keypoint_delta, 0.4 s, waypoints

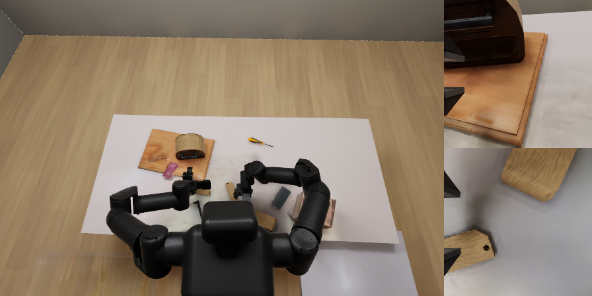R 92 1319 266, -5 98 -21, -100 -5 0, 57. L -210 1269 408, -2 70 72, -3 72 -70, 30. Camera 1375, -2 92 40, 100 2 0

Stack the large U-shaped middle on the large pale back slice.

R568507495450481440500485473 L504497497498553370513560463
